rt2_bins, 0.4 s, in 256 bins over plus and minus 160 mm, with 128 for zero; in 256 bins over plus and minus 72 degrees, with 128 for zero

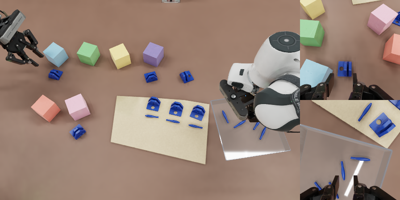R 382 -233 71, -2 1 -100, 90 44 -2, 28. L 570 503 94, -13 -49 -86, -97 25 0, 36. Camera 2 13 876, 46 7 -88, 5 -100 -5

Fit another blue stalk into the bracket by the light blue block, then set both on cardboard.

0 128 123 125 128 128 129 172 128 128 128 128 128 128 151
